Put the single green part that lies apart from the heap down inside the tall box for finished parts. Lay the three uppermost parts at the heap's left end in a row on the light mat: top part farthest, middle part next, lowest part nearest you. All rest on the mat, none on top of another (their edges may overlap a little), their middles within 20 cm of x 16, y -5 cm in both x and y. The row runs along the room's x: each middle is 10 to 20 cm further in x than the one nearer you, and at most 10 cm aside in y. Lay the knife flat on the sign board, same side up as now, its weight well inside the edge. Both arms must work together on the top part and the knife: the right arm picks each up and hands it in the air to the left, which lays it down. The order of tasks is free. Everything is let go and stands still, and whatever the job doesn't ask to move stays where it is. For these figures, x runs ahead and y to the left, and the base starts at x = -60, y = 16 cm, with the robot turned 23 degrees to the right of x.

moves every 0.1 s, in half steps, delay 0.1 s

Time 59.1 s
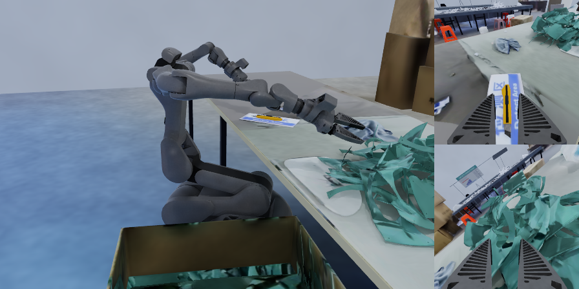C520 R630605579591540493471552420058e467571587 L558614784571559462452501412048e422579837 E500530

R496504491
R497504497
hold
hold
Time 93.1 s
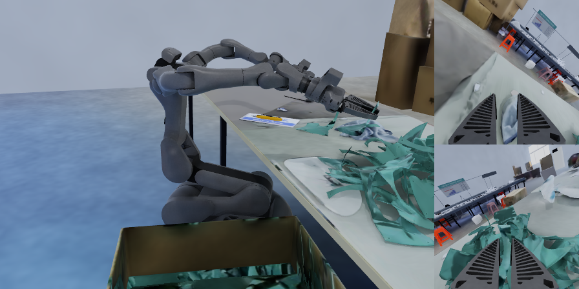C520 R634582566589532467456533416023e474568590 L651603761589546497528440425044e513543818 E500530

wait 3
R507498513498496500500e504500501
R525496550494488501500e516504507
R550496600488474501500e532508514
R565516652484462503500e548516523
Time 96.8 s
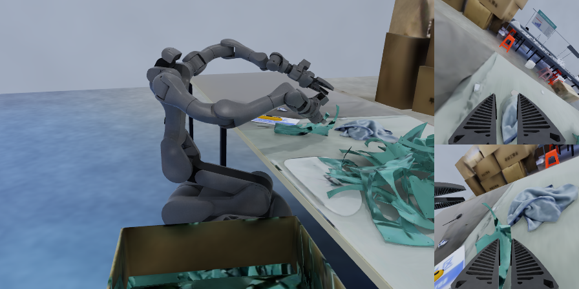C520 R629628704555547570552546428023e508605631 L651603761589546497528440425044e513543818 E500530

R498516500
R498516502
R500516502
R500516500
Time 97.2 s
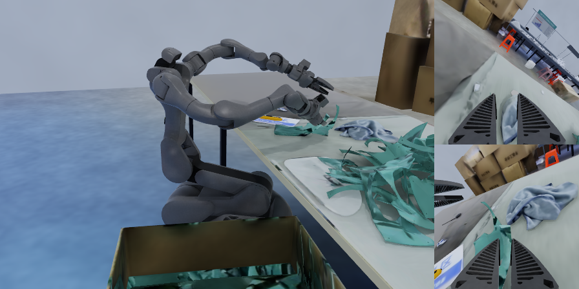C520 R629630704555547570552546428023e507606630 L651603761589546497528440425044e513543818 E500530

R498516500
R498518502
R498518502
R498516500
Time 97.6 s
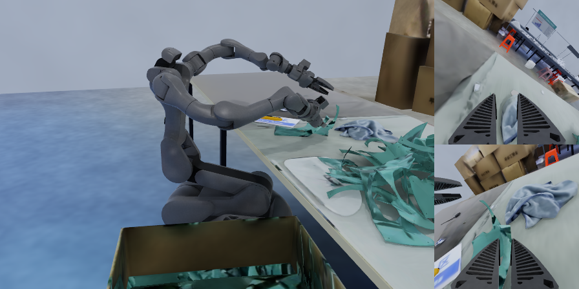C520 R629632704555547570552546428023e507607631 L651603761589546497528440425044e513543818 E500530

R498516500
R498518500
R498518500
R498520500
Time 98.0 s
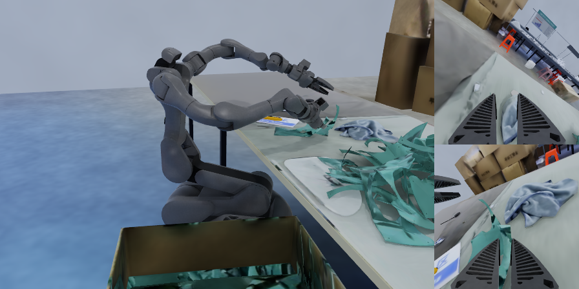C520 R629634704555546570552546428023e506608631 L651603761589546497528440425044e513543818 E500530

R500500500500500500500
R500500500
R500500500
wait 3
R498500500500500500522
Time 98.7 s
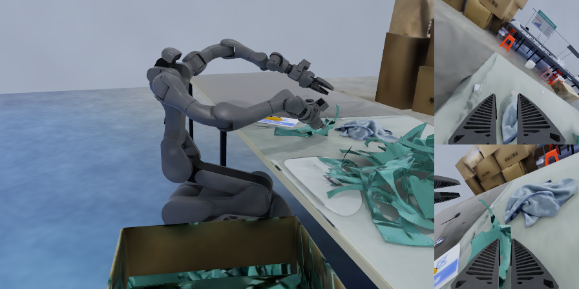C520 R630634704555546570552547429023e506608631 L651603761589546497528440425044e513543818 E500530

R498498498500500500522
R495494497500500500514
R495492497
R487478486
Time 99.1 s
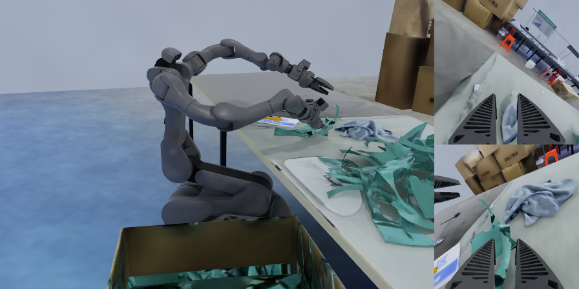C520 R629634704555546570552546428043e506608630 L651603761589546497528440425044e513543818 E500530

R479468478
R478446472
R478430472
R483412477
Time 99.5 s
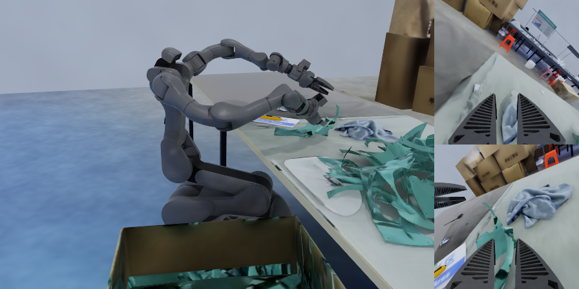C520 R626628700555546570552547429044e505607627 L651603761589546497528440425044e513543818 E500530

R486404483
R492438491
R499476496e501482487
Re498490488
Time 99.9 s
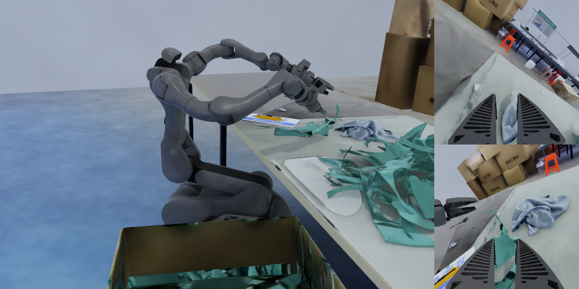C520 R623612696555546570552547429044e507600625 L651603761589546497528440425044e513543818 E500530

R505492495
R502494500
hold
hold
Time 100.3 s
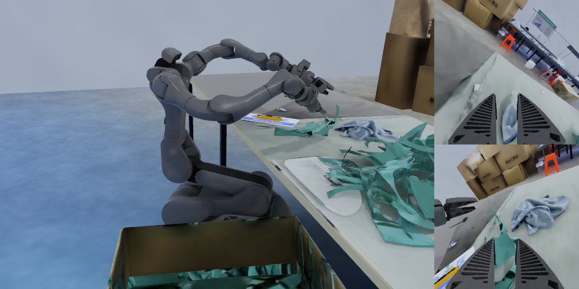C520 R623612696555546570552547428044e507599623 L651603761589546497528440425044e513543818 E500530

hold
hold
hold
hold
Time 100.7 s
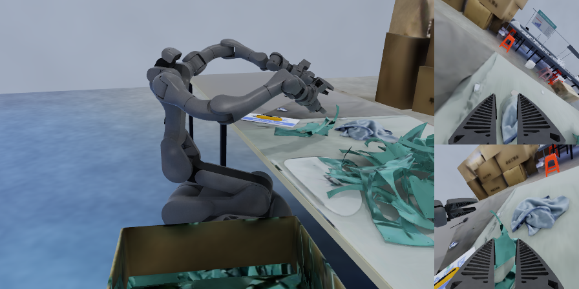C520 R623611696555546570552547429044e507599623 L651603761589546497528440425044e513543818 E500530

hold
R503504503498500498500e501504504
R515510511494504493500e501520514
R530514518490510484500e498544531
R543510520491516477500e493566544
R554500505492524473500e486582558
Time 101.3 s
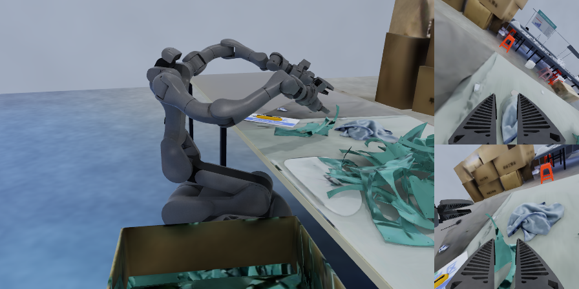C520 R628611697563544564552538423044e506605627 L651603761589546497528440425044e513543818 E500530

R562482466497538468500e474594569
R559468410504552469500e460604574
R541472338509568474500e447602579
R512488266512580479500e437598579
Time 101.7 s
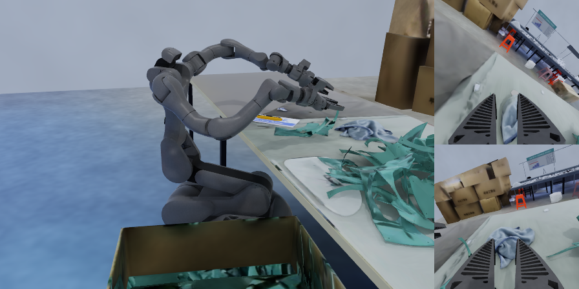C520 R641605686585530543536526410044e502620638 L651603761589546497528440425044e513543818 E500530

R465520211514588487500e428590577
R412560181515592495500e423578571
R365588189515588501500e424566565
R407568332509548504500e455536538
